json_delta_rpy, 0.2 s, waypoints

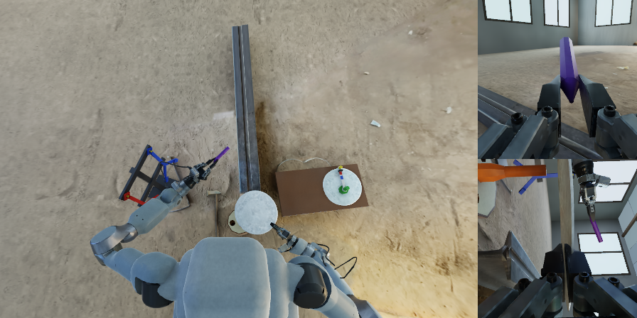R 219 -168 248, 62 78 2, 0 -2 100, 3. L 515 103 374, 63 -76 17, -77 -64 0, 16. Camera 79 -26 1516, 36 1 -93, 0 -100 -1

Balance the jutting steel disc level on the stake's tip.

{"right": {"position": {"x": -9.1, "y": 74.4, "z": 12.7}, "rotation": {"roll": -0.3, "pitch": -0.3, "yaw": 15.8}, "grip": 0.00}, "left": {"position": {"x": 0.5, "y": 0.6, "z": -0.7}, "rotation": {"roll": -0.2, "pitch": 0.0, "yaw": 0.2}, "grip": 0.00}}
